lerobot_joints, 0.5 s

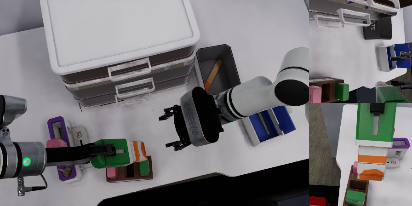R joints 31 103 -98 -100 65 90 -50, 296 -37 236, 5 56 -83, 100 4 9, 57. L joints -25 -68 104 102 -108 -73 -28, 264 110 311, -1 -71 -70, -1 -70 71, 33. Camera 159 27 978, 27 -6 -96, -21 -98 0
{"right_j1.pos": 31.3, "right_j2.pos": 103.2, "right_j3.pos": -97.6, "right_j4.pos": -99.7, "right_j5.pos": 64.6, "right_j6.pos": 89.5, "right_j7.pos": -50.4, "right_grip.pos": 91, "left_j1.pos": -24.6, "left_j2.pos": -68.4, "left_j3.pos": 103.8, "left_j4.pos": 102.0, "left_j5.pos": -108.2, "left_j6.pos": -72.8, "left_j7.pos": -27.7, "left_grip.pos": 53}

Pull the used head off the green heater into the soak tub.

{"right_j1.pos": 27.2, "right_j2.pos": 105.8, "right_j3.pos": -95.1, "right_j4.pos": -106.2, "right_j5.pos": 71.9, "right_j6.pos": 88.2, "right_j7.pos": -44.3, "right_grip.pos": 92, "left_j1.pos": -24.6, "left_j2.pos": -68.4, "left_j3.pos": 103.8, "left_j4.pos": 102.0, "left_j5.pos": -108.2, "left_j6.pos": -72.8, "left_j7.pos": -27.7, "left_grip.pos": 0}
